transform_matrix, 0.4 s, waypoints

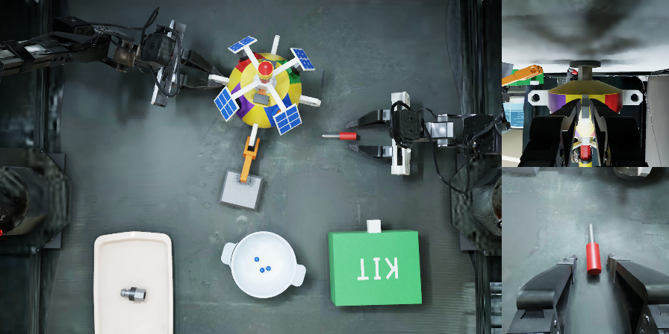R 127 -184 12, 3 88 -47, 100 -3 0, 30. L 226 78 62, -22 -93 -29, 97 -23 0, 8. Camera -2 2 907, 8 1 -100, 0 -100 -1
right matrix: 0.013 1.000 0.027 0.127 0.470 -0.030 0.882 -0.184 0.883 0.002 -0.470 0.012; gripper: 0.030
left matrix: 0.069 0.973 -0.221 0.226 0.286 -0.231 -0.930 0.078 -0.956 0.001 -0.294 0.062; gripper: 0.008

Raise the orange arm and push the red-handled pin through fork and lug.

right matrix: -0.006 1.000 0.015 0.127 0.471 -0.010 0.882 -0.181 0.882 0.012 -0.471 0.010; gripper: 0.020
left matrix: 0.069 0.973 -0.221 0.226 0.285 -0.232 -0.930 0.078 -0.956 0.001 -0.293 0.062; gripper: 0.000
